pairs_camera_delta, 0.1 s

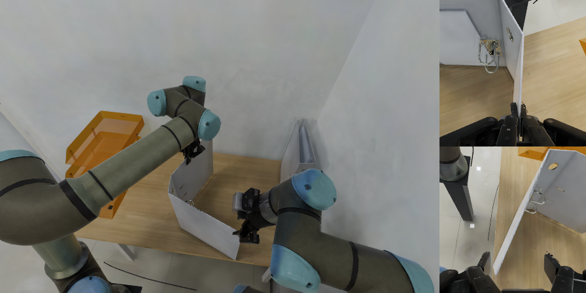R 55 219 628, -39 45 80, 11 -84 53, 69. L -127 53 842, -16 83 54, -88 -37 30, 4. Camera 986, 4 -69 -73

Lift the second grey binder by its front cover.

R: position x=-20 y=-2 z=+5 rotation rx=+0.6 ry=-2.3 rz=-0.4 grip=-1 | L: position x=+0 y=+0 z=+0 rotation rx=+0.0 ry=+0.0 rz=-0.1 grip=-4
